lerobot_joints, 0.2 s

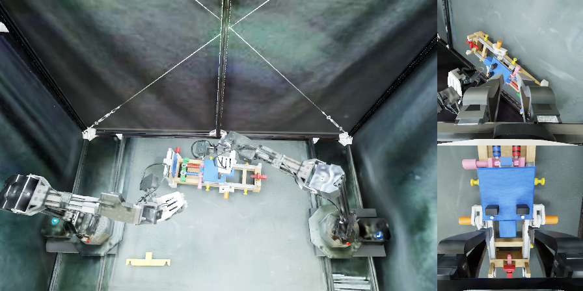R joints -29 28 -22 2 80 -23, 234 -25 142, 1 6 -100, 100 -10 0, 48. L joints -8 -21 28 28 59 -131, 34 123 244, 34 -47 -82, -29 77 -56, 17. Camera -215 28 1236, 44 -2 -90, 1 -100 3
{"right_j1.pos": -29.3, "right_j2.pos": 27.6, "right_j3.pos": -21.5, "right_j4.pos": 2.3, "right_j5.pos": 79.6, "right_j6.pos": -23.0, "right_grip.pos": 79, "left_j1.pos": -7.7, "left_j2.pos": -20.8, "left_j3.pos": 28.0, "left_j4.pos": 27.7, "left_j5.pos": 59.2, "left_j6.pos": -130.9, "left_grip.pos": 28}

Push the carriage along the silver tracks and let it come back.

{"right_j1.pos": -27.8, "right_j2.pos": 32.2, "right_j3.pos": -30.3, "right_j4.pos": 4.0, "right_j5.pos": 79.5, "right_j6.pos": -22.4, "right_grip.pos": 72, "left_j1.pos": -7.7, "left_j2.pos": -20.8, "left_j3.pos": 28.0, "left_j4.pos": 27.7, "left_j5.pos": 59.2, "left_j6.pos": -130.9, "left_grip.pos": 29}
